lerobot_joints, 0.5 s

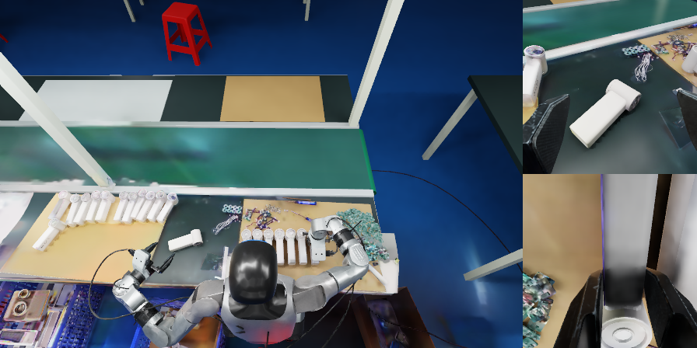R joints -51 -64 47 7 -32 -66 70, 239 -202 40, 1 -1 -100, -3 100 -1, 27. L joints 27 44 63 2 -37 16 -83, 166 347 147, 84 -47 -26, -48 -88 3, 76. Camera -150 -32 1132, 55 4 -84, 3 -100 -2
{"right_j1.pos": -50.6, "right_j2.pos": -64.2, "right_j3.pos": 47.2, "right_j4.pos": 7.2, "right_j5.pos": -31.7, "right_j6.pos": -66.4, "right_j7.pos": 70.4, "right_grip.pos": 32, "left_j1.pos": 27.5, "left_j2.pos": 43.6, "left_j3.pos": 62.6, "left_j4.pos": 2.3, "left_j5.pos": -37.0, "left_j6.pos": 15.7, "left_j7.pos": -83.1, "left_grip.pos": 93}

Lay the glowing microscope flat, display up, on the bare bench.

{"right_j1.pos": -64.1, "right_j2.pos": -73.4, "right_j3.pos": 53.8, "right_j4.pos": 2.8, "right_j5.pos": -6.6, "right_j6.pos": -65.1, "right_j7.pos": 83.9, "right_grip.pos": 0, "left_j1.pos": 27.8, "left_j2.pos": 43.2, "left_j3.pos": 55.9, "left_j4.pos": -22.1, "left_j5.pos": -24.1, "left_j6.pos": 9.5, "left_j7.pos": -63.8, "left_grip.pos": 82}
